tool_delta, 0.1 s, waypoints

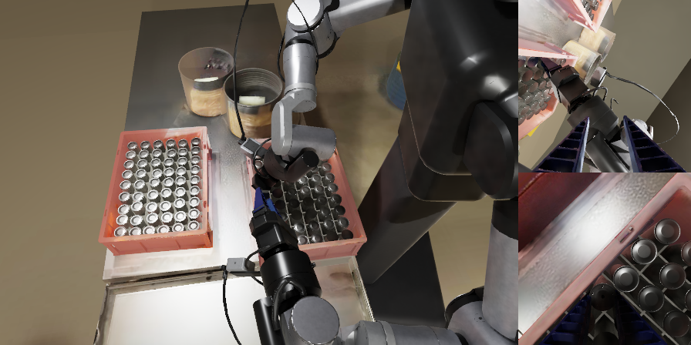R 9 767 491, -34 90 26, 61 1 79, 29. L 10 574 334, -26 21 94, -49 -87 6, 44. Camera 860, 0 82 57, 100 0 0

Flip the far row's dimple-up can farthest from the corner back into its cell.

R499500500499499500471 L500500500500500500501
